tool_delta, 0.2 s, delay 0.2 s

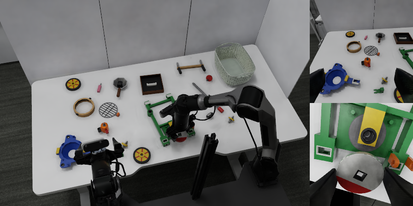R 106 1177 683, 1 100 1, 80 -1 60, 66. L -193 966 521, -23 45 86, 97 6 23, 100. Camera 1231, 0 81 58, 100 0 0

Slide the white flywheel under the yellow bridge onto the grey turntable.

R502498512501501498459 L500500500
